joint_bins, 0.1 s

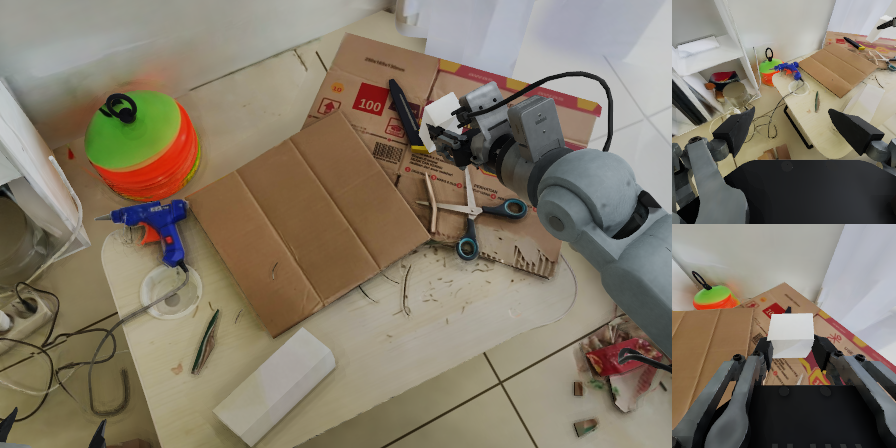R joints -39 53 -3 96 47 -40 12, 621 -169 96, 74 26 -62, 34 -94 2, 45. L joints 123 -65 -71 -136 -32 27 23, 296 337 179, 77 -20 -61, -27 -96 -3, 92. Camera 133 69 990, 37 -7 -93, -18 -98 0

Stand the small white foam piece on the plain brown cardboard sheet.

129 133 120 133 134 129 144 117 128 128 128 128 128 128 128 255
